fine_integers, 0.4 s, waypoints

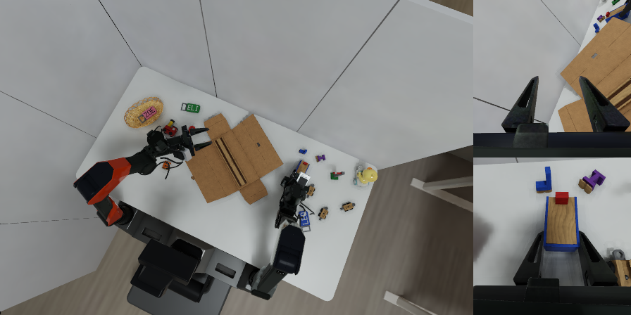R 473 -313 23, 87 -5 -49, -6 -100 -1, 40. L 427 80 187, 65 -76 -8, -55 -40 -73, 52. Camera 224 -130 1103, 19 8 -98, 41 -91 0
47256,-31254,2289,26904,-891,15705,3970,42729,8006,18709,15214,-17149,21154,5226

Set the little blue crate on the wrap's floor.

46063,-28180,8435,27074,537,16513,2834,42719,8029,18709,15199,-17148,21160,5289
